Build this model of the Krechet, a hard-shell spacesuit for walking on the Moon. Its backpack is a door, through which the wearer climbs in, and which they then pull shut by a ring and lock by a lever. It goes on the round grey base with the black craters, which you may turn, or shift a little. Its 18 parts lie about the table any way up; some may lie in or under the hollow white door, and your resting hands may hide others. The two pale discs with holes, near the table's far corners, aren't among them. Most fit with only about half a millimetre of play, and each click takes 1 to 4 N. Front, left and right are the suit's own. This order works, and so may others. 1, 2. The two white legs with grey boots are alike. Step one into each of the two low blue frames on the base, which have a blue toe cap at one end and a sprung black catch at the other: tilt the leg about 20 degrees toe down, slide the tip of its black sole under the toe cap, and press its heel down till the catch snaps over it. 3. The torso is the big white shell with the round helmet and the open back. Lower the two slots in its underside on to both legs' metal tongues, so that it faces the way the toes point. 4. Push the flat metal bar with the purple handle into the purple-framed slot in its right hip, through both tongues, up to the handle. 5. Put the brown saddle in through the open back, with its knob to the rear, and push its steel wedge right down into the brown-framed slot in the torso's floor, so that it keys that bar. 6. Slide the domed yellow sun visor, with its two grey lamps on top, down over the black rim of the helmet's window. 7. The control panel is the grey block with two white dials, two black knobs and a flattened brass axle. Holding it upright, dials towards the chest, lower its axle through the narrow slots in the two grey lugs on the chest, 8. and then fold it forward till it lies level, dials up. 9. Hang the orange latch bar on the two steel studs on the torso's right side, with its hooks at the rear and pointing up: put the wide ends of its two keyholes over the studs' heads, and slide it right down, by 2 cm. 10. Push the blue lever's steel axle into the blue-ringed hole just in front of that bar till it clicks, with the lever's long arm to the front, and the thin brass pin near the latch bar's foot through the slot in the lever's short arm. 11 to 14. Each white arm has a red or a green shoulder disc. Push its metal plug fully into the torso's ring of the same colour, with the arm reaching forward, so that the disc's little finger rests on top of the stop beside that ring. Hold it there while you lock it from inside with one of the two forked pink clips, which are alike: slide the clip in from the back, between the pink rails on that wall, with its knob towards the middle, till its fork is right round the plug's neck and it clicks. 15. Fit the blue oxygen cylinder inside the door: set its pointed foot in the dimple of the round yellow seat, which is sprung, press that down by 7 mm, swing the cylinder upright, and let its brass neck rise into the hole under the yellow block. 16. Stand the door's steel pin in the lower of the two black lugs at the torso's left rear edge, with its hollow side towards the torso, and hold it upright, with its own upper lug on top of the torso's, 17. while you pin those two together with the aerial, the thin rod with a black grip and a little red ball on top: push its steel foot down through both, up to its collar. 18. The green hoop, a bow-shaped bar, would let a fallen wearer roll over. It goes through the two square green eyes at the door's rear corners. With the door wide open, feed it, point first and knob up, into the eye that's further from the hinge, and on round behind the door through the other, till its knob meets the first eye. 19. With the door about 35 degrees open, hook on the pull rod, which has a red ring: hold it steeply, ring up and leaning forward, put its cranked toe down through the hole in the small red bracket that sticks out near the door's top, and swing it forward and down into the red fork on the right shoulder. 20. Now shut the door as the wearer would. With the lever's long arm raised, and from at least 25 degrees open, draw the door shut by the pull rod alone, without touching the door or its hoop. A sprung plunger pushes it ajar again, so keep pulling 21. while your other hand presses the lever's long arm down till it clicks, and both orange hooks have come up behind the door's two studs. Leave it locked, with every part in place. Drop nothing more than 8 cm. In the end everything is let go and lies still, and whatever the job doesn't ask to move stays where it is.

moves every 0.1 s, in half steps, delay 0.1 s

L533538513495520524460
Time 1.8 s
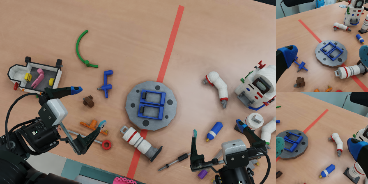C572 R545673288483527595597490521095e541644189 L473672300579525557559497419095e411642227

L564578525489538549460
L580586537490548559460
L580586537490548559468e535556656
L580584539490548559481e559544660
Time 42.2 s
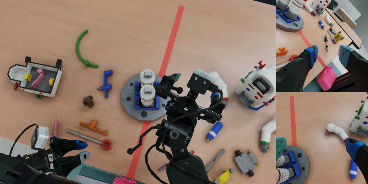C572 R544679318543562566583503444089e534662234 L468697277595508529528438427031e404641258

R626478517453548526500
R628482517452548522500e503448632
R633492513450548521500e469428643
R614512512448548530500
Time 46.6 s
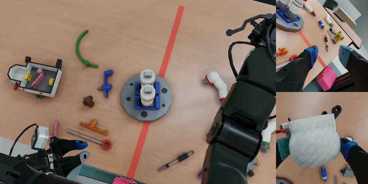C572 R588667336542586529567492426069e542634273 L468697277595508529528438427031e404641258

R435378586525436478490
R413386573520430475490
R398392563517426474490
R377412544511422474490
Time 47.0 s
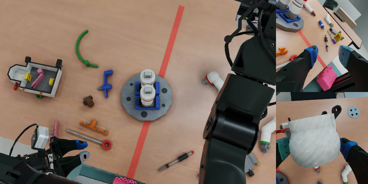C572 R572643353530572562594487469069e540631276 L468697277595508529528438427031e404641258

R365426531507420473490e499496502
R353452510502416472490e503504497
R355474490497416468490
R367502464489418470490
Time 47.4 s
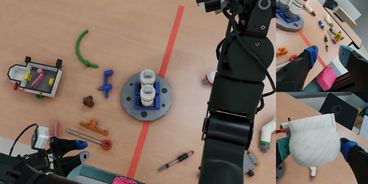C572 R544631356502568574592470525069e540631276 L468697277595508529528438427031e404641258

R361526447481418472490
R374544426478420475490e566494476
R397560411474424474490
R433570399469432474490
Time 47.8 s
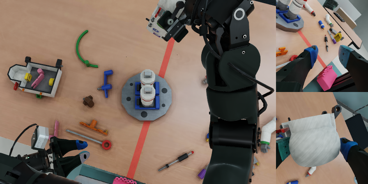C572 R520638344475578558563468571069e544632274 L468697277595508529528438427031e404641258

R434570390469432478490
R459554410475450485490
R478538431480466489490
R492516467492484494490
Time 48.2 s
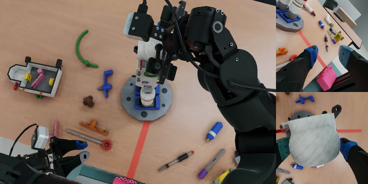C572 R508650324466590528526480594069e554628270 L468697277595508529528438427031e404641258

R499504490499494496490
hold
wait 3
R498506499
R498512499
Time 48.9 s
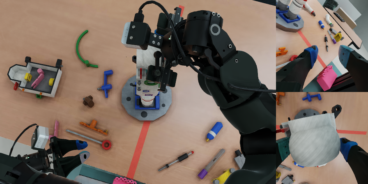C572 R508652322467591525521481596069e555627269 L468697277595508529528438427031e404641258

R496516499
R495518497e512482499
R495512497e512478499
R504504499
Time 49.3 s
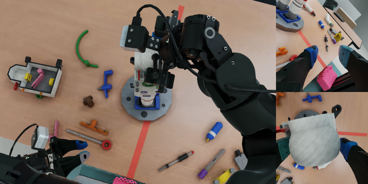C572 R507654322466591525521481596069e556626269 L468697277595508529528438427031e404641258

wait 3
R502502501
R502504501
R502506499
R502506499501500502490e513476496
R502506499e515470495
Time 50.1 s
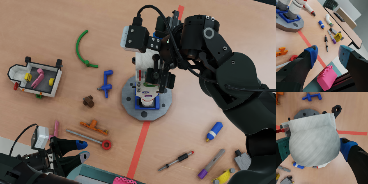C572 R507655322466591525521481596069e557624269 L468697277595508529528438427031e404641258

R504504499
R500508500
R500512500
R500516500e502494499
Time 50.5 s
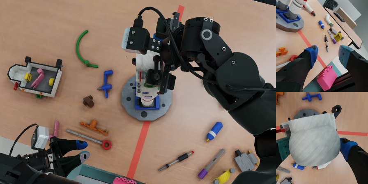C572 R507656322466590526521480596069e559621268 L468697277595508529528438427031e404641258

R502516499e502494499
R502516499
R502512501
R502512499
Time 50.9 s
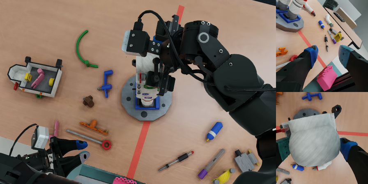C572 R507658322466590526521480596069e559621268 L468697277595508529528438427031e404641258

R502512499498500499490
R506510498
R506510498497500497490
R504508499
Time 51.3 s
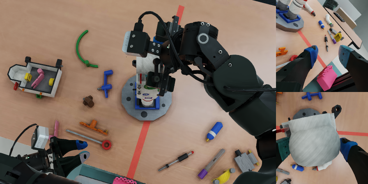C572 R508659322466591526521481596069e559621268 L468697277595508529528438427031e404641258

R504506499
R504506499
R503508497
R503508497
R506506498
R506506498
R500500500500500500490
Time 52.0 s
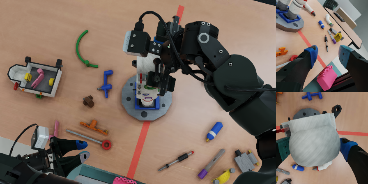C572 R508659322466591525521481596069e559621268 L468697277595508529528438427031e404641258

hold
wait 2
R502500499500500500514
R502500499500500500514
R500500500500500500512
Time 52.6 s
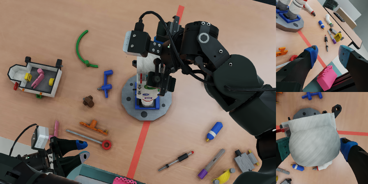C572 R508659322467591525521481596075e559621268 L468697277595508529528438427031e404641258

R494496502
R494496502
R496496501
R498496501
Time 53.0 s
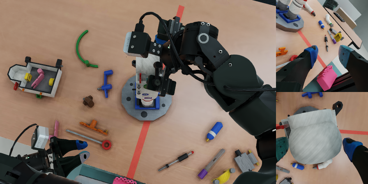C572 R508660322468591525520481596081e560621267 L468697277595508529528438427031e404641258

R524478489
R550460479
R560472464507518502460
R546488451514532506460
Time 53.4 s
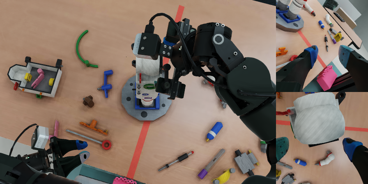C572 R514657318467591525524482596075e564621262 L468697277595508529528438427031e404641258

R533538420520554513463
R531574399524572518482
R525600380522576519493
R519604380522576519500
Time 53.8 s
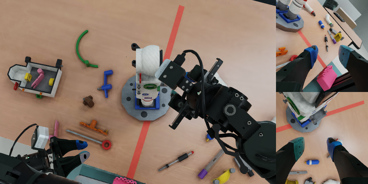C572 R525666304481579559570469565032e573626239 L468697277595508529528438427031e404641258

R515610379519576523500
R519614380517576524500e457570375
R526620382517578522500e391598313
R540624386527596521500
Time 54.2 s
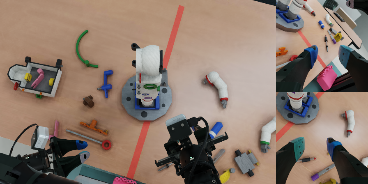C572 R526683287497568574593474527032e568635218 L468697277595508529528438427031e404641258

R561654359528620523500e268578272
R584684325526638524500e227556288
R603706297519650522500e206534336
R605718275508652521500
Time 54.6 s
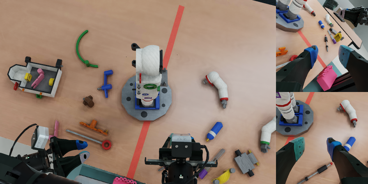C572 R529695284517551584599493485032e549648201 L468697277595508529528438427031e404641258

R576668313498612513500
R543604383497570505500e386512508
R514544456496526501500e451506512
R510504499
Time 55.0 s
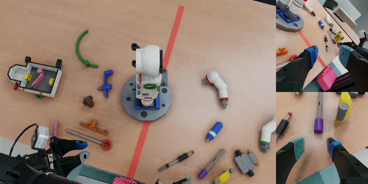C572 R540722257557555561572502431032e518651193 L468697277595508529528438427031e404641258

R507496504
R503498503
hold
R503498503
R503498503
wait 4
R512510513
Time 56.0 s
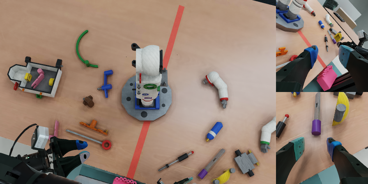C572 R541722257558554561571502430032e517652194 L468697277595508529528438427031e404641258

R526520524
R529524529
R530524523
R519520515
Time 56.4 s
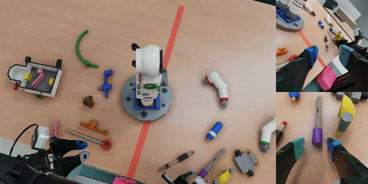C572 R545725263558552562572502430032e519655198 L468697277595508529528438427031e404641258

R515514508
R506508500499500502468
R503504497498502501468
R501504496498502501482
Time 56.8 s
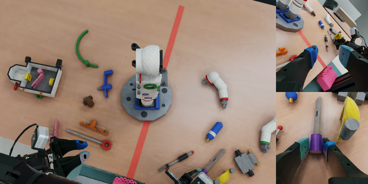C572 R547726264558552562572502430017e520656200 L468697277595508529528438427031e404641258

R499504498498500501484
R501502498498500501484
R501502496498500501484
R499504496
R499504496
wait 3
R496472501501500502490
R494442502501498504490
R450422527515474523490
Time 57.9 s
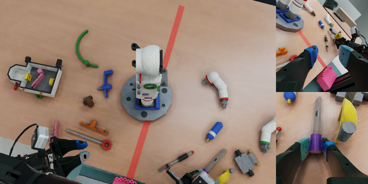C572 R548724264558555560571502430016e521655198 L468697277595508529528438427031e404641258

R406418555527452544490
R382416566532442553490
R379414565533440555490
R379412563533440557490
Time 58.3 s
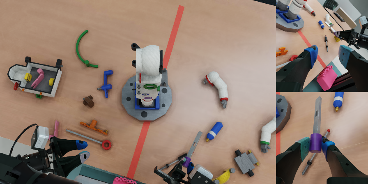C572 R527708275511554583583540462016e531649191 L468697277595508529528438427031e404641258

R381412562533440555490
R409428552527454542490
R437446539521468529490e509518524
R468472520512484513490e497510511
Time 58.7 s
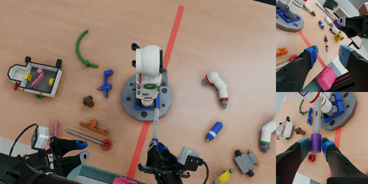C572 R507695283467538587573569498016e538649193 L468697277595508529528438427031e404641258

R491486511507496504490
R500494506
R500494506
R500492506
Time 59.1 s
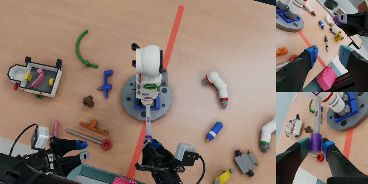C572 R506694284464535586571570501016e538650194 L468697277595508529528438427031e404641258

R499492504
R501494504
R501496502
hold
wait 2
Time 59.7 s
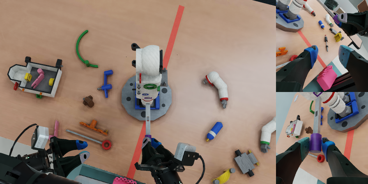C572 R506694284464535587571570501016e538650194 L468697277595508529528438427031e404641258

hold
R499500504501500502490
R501500510499500504490
R500498513500500506490
R500500513500500506490
R500502506
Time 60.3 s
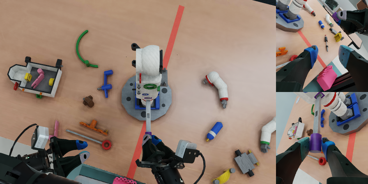C572 R506693286464533587569572502016e538651195 L468697277595508529528438427031e404641258

hold
hold
hold
hold
R499502502
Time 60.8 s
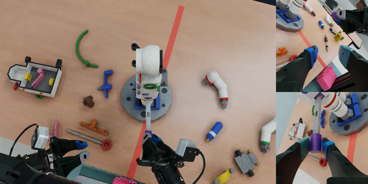C572 R506693287463532587568573502016e537651196 L468697277595508529528438427031e404641258

R499500504
R499500504
R499502502
R499502504
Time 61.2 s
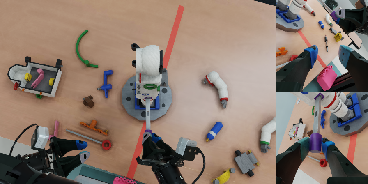C572 R506693287463532587568573502016e537652196 L468697277595508529528438427031e404641258

R499504504
R499502504
R499502504
R497500505
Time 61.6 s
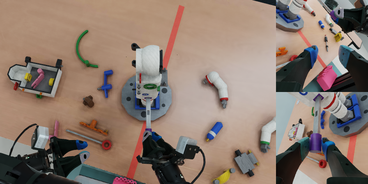C572 R506693288463532587568573502016e537652197 L468697277595508529528438427031e404641258

R497500505
R497500503498500501490
R497500505
R497500503
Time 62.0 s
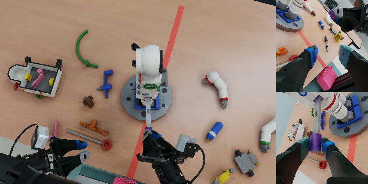C572 R506693289463532587568573502016e537653198 L468697277595508529528438427031e404641258

hold
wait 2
R498502499
R499502504498500501507
R499502511
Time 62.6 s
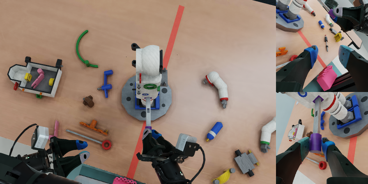C572 R506693290463533587568573501016e537653198 L468697277595508529528438427031e404641258

R498500515
R498500515
R498500509
R496500509
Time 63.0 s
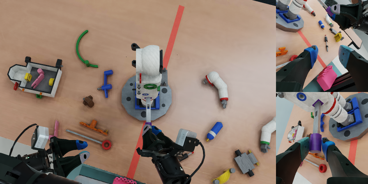C572 R506693293463533587568573501016e537654200 L468697277595508529528438427031e404641258

R498500513
R497500511
R499500511
R497500511
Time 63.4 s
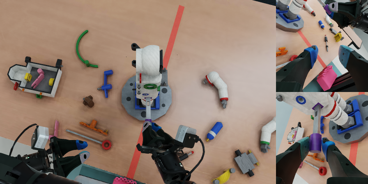C572 R506693294464533587568573501016e536655201 L468697277595508529528438427031e404641258

R498500509
R497500511
R498500513
R497500511
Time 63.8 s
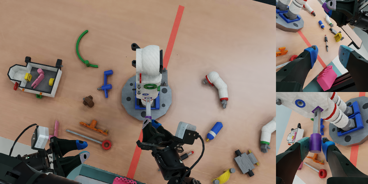C572 R506693297464533587568573501016e536656203 L468697277595508529528438427031e404641258

R498500509
R497500511
R497500511
R500500500
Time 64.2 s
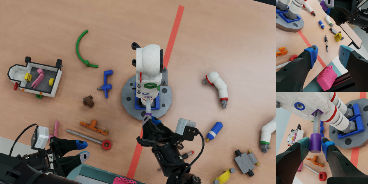C572 R506693299463533587568573501017e536657204 L468697277595508529528438427031e404641258

R500500500
R501500498
R499500498
R501500504498498499500
R500498508
R500498513498498499500
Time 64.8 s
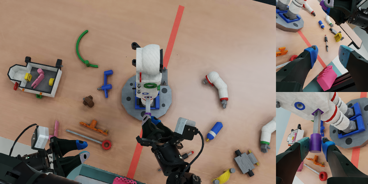C572 R506693299463534586568573501017e536657205 L468697277595508529528438427031e404641258

R500500500
R500500500
hold
hold
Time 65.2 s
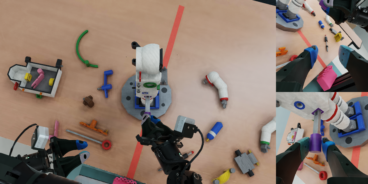C572 R505693299462535586568573501017e536658205 L468697277595508529528438427031e404641258

hold
R501500498498500501490
R503500495498498499490
R505502494
R504502493498496499490
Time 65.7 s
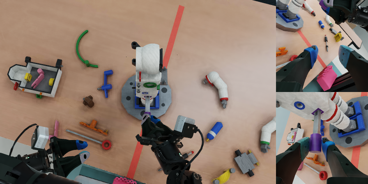C572 R505693299462535585568573500016e536657205 L468697277595508529528438427031e404641258

R503500495
R501500496
hold
hold
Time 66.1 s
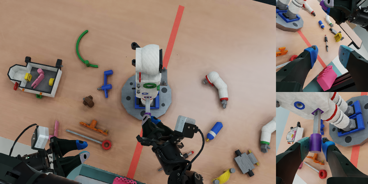C572 R506693299461536585569573501016e537657205 L468697277595508529528438427031e404641258

R499500504500498500507
R498500509
R495500512
R498500515
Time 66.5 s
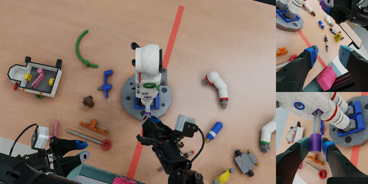C572 R506693299461536584569572501016e537658206 L468697277595508529528438427031e404641258

R499500517
R497500511
R497500511
R498500513
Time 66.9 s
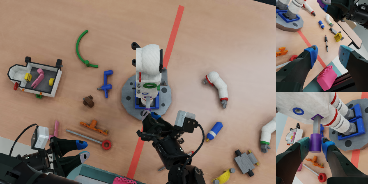C572 R506693302461536585569572501016e537658208 L468697277595508529528438427031e404641258

R497500511
R497500511
R498500513
R497500511
